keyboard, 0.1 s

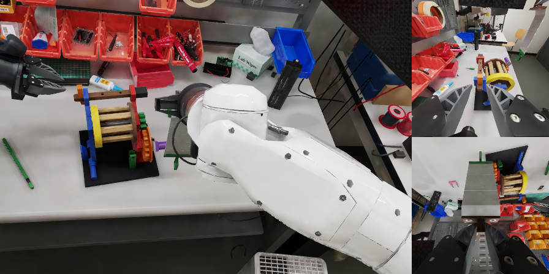R 61 492 466, -9 65 75, -99 -1 -11, 13. L -228 633 580, 83 50 23, 28 -3 -96, 26. Camera 858, 15 79 60, 98 -18 0

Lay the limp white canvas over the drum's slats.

R> a13 f4 s4 q2 x13 L> x1
